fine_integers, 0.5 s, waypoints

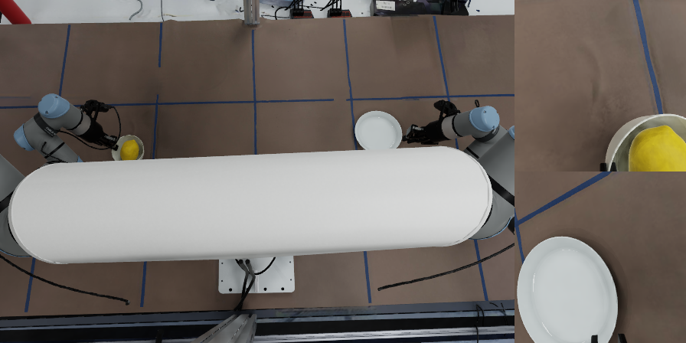R 384 -578 65, 16 44 -89, -25 -85 -46, 22. L 394 510 82, -8 -26 -96, -27 -92 28, 6. Camera -150 -18 1437, 30 0 -95, -4 -100 -1
38378,-57800,6511,-26379,3895,-1345,2231,39355,51045,8161,28368,-4006,-621,578

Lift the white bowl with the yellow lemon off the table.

38277,-57897,7157,-26811,3322,-1028,2209,44101,38941,7593,28677,-3063,-490,0
